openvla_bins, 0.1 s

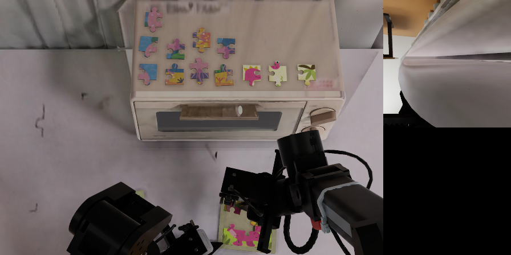R 95 137 1070, -50 23 84, -24 89 -39, 6. L 44 215 1109, 82 -24 51, -46 -81 35, 0. Camera 1112, 0 -41 -91

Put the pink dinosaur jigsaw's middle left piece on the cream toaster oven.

128 117 117 127 134 142 0 128 128 128 128 128 128 0
